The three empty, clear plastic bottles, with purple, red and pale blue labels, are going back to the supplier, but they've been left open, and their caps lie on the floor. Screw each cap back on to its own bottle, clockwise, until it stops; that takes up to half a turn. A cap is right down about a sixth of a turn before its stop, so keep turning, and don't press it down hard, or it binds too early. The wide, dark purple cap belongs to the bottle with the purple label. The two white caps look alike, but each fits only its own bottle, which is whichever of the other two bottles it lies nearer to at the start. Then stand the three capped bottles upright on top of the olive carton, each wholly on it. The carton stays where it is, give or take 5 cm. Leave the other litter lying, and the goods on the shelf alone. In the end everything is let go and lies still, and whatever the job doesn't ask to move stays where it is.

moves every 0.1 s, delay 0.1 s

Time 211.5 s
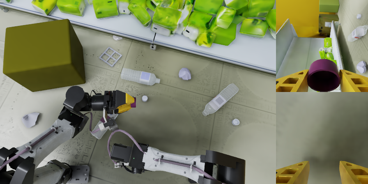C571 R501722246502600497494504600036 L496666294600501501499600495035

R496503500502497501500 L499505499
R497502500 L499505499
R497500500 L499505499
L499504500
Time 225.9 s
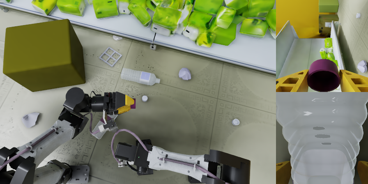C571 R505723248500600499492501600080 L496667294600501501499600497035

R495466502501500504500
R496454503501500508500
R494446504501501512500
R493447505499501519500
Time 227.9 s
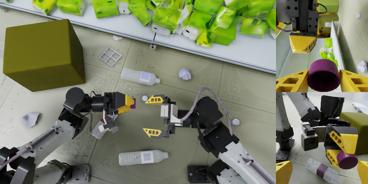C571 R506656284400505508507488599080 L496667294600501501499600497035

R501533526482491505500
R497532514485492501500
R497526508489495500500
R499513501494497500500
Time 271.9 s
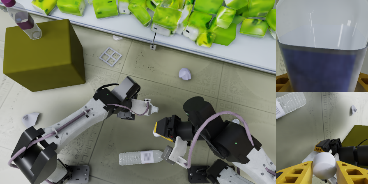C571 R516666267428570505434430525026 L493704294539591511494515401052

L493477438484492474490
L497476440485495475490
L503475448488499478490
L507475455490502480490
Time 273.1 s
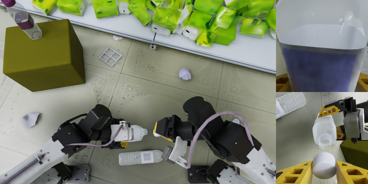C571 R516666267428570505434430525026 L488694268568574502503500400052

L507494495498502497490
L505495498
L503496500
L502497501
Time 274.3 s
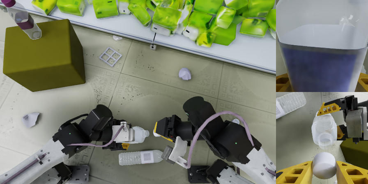C571 R516666267428570505434430525026 L490693267570572499501498400052

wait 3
R495503500501499499490
R491506500
R489508500
R491510499500500498490
R494511499499500497490
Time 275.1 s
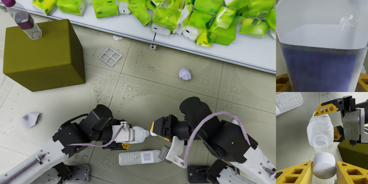C571 R512666268427569506434428522026 L490693267570572499501498400052

R497512499499500497490
R499511499499500497490
R500509498
R500509498
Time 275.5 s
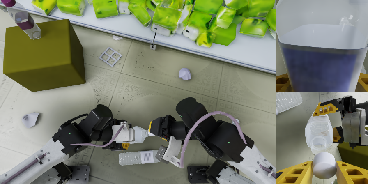C571 R511666268428569506433429522026 L490693267570572499501498400052

R501509498
R501509498
R501507498
R500504499
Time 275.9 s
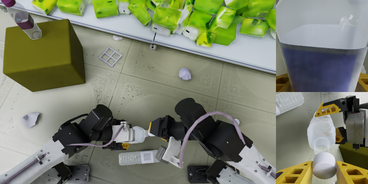C571 R512668268429571505432430523026 L490693267570572499501498400052

R500502500
hold
hold
hold
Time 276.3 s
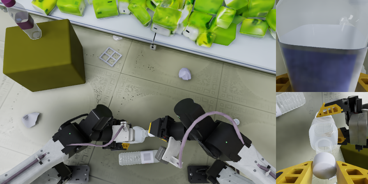C571 R512669268430571505432431523026 L490693267570572499501498400052

hold
R498503500499500499490
R496506499498499499490
R495507499498499499490
R495506499498498499490
R495504499
R495503500499498499490
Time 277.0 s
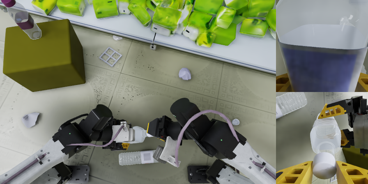C571 R510671268431572503430433524026 L490693267570572499501498400052

R495502499
R495503499499498500490
R495503499498498499490 L501499499
R495504499
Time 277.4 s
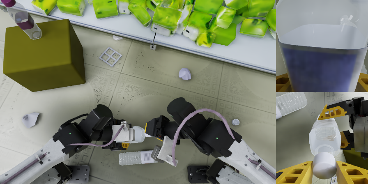C571 R508673268431573501429433523026 L490693267569572499502498400052

R494504499
R495504499498498499490
R497503499
R497503499 L501499499
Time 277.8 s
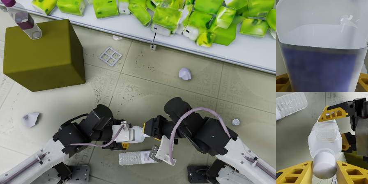C571 R507674268432573500429434523026 L490694267568573500502498400052

R497501499 L502498499
R497501499 L502498499
R497501499 L502498498
R497501499 L502498498
R497501499 L502497499
R498500499 L502497499
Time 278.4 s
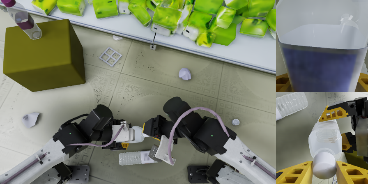C571 R507674268432574500428434524026 L489694267568573500502498400052

R498501499 L502497498
R498500498 L502497498
R498500498 L502497498
R498500498 L502497498
R498500498 L502497498
R497500498484515500504 L502498499
R497501498469531500500 L502497499
R497502498456544500500 L502498499
R497503497449551500500 L502498499
R497503496446554500500 L502498499
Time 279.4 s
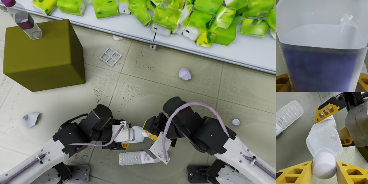C571 R507674268432573500445448566026 L490693267569572500502498400052

R497504496445555500500
R498504496444556500500
R499504496444557500500
R499504496444557499500
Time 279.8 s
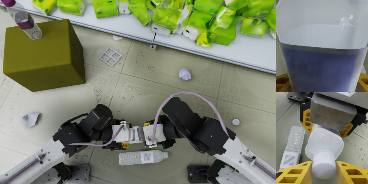C571 R506673267431572500492493599026 L490693267570571498501497400052

R499504495443557499500
R498504495443557500500
R498503496443558500500
R498503496442559499500
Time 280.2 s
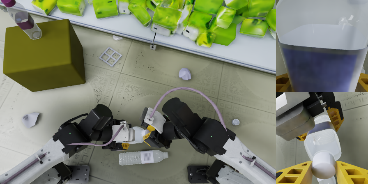C571 R505673267430572500543542580026 L490693267570571498500497400052

R498503497442560499500 L499501502
R498503498440562499490 L499500504502498502490
R498502500438564499490 L499501506503497502490
R498502501439564499490 L499500507503496502490
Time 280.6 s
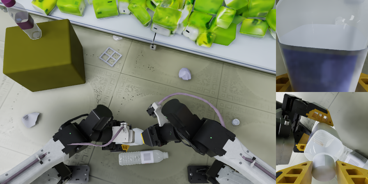C571 R505672267431572500570568521027 L490693264570571494497494400052

R498502502437566499490 L498501510504496502490
R498502502450553499490 L498501511505495502490
R498502501463538499490 L498501511505495503490
R498501501475526500504 L498501512506495503490
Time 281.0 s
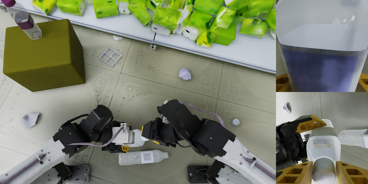C571 R505673268432573501568564466027 L490693263571570492496492400052

R497501502482519500490 L498501514507495503490
R497501501486514500493 L498502514507494503490
R497501501489510501493 L498502514507495503490
R497500501491508501493 L497502513506495503490
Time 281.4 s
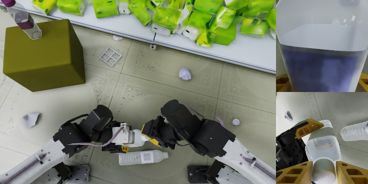C571 R505673268432574502564560452027 L490693264571570492497492400052

R497500500493506501490 L497502513506495503490
R496500500494505501490 L497502513506495503490
R496500500494505501504 L498502513506495503490
R497500500494505501500 L497502512506495503490
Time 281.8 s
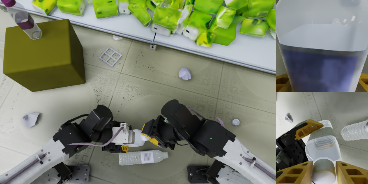C571 R505673268432574502564560451027 L490693264571570492497492400052

R497500500494505501490 L497502513506495503490
R497500500494505501490 L497502513506495503490
R496500500494505501504 L497502512506495503490
R496500500494505501500 L497502513506495503490
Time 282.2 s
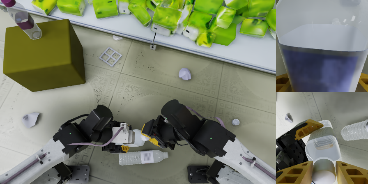C571 R505673268432574502564559451026 L490693264571570492497492400052

R497500500494505501500 L497502513506495503490
R497500500494505501537 L497502513506495503490
R496500500494505501537 L497502512506495503490
R498500499496502501520 L495504509504495505490
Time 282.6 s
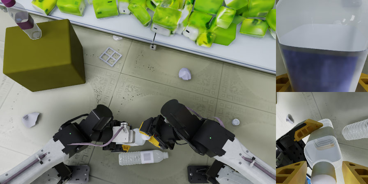C571 R505674268433574501562556445063 L492691265574568495497496400052

R500496500 L492509507502495507490
R501496500 L492510507501495507490
R501496501 L494509506501496505490
R504492503503500501500 L496506504500497504490
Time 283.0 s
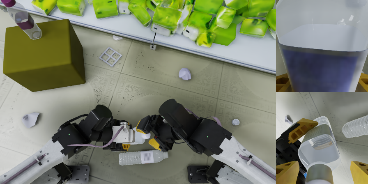C571 R504674268432574500561556443063 L491692266571570499500499400052

R507488504503500501500 L497505502
R515476506504501502500 L499504501
R522463510505501503500
R529455512508501504500 L496498504501497499490
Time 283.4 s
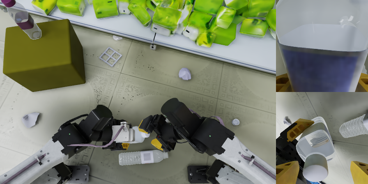C571 R509672269434575500560553441063 L490693267569572500501498400052

R534457511509500503500 L492493509502495499490
R540477510508499499500 L479484520505487498490
R542493510508497495500 L467475531508479497490
R544510511507496491500 L456465541512471496490
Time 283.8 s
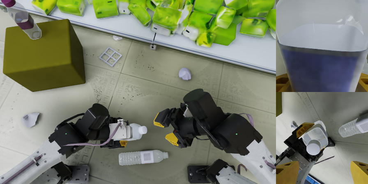C571 R522665272436577505559553439063 L485689272569571510513502401052

R545518512507495489500 L448463545513467495490
R547525512507495488500 L444461547513464495490
R550533510505494485500 L442460546513463494490
R553536510504494484500 L442459545512464493490
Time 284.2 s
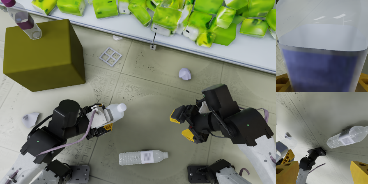C571 R537672276445583507563547439063 L468677287563563546550514414052

R554536511504493483500 L440459544512464492490
R556537511502492482500 L440458544512465491490
R557538509501492482500 L440458542512465491490
R558537508500491482500 L439458541512467490490
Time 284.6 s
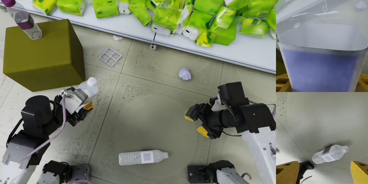C571 R554682281457590508569539439063 L448663303543549576580518443052

R558536506500490482500 L438459540512468489490
R558535506500489483500 L437460538512469489490
R559534506500489483500 L437463536510471488490
R560533505499488484500 L435464536511472489490
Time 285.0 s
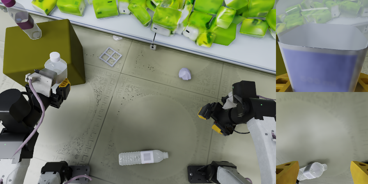C571 R571693284470595507576528442063 L428649317519532593596515476052

R560533504498488484500 L434463536513473490490
R560533502497487485500 L433471537512475491490
R560532501496486485500 L432473537513476492490
R559531499495486486500 L432485539512477494490
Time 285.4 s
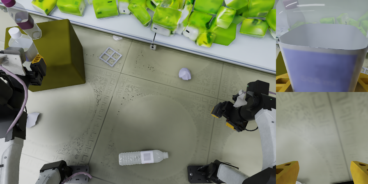C571 R590703288483598507583518447063 L407638332494517598600508504052

R558530499495486487500 L432495540511477494490
R552527497494486488500 L438509535509479495490
R546524496494487489500 L443517530508481496490
R534516496495489491500 L457523519505486497490
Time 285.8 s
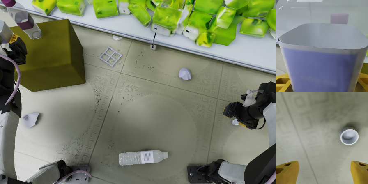C571 R606712290493600504589508455063 L387638346474504597597502526052

R526510496496492493500 L469528511503489497490
R516505496497494495500 L482527503501493498490
R511503497497496497500 L490533498499495498490
R508502497497497498500 L493534497497497498490
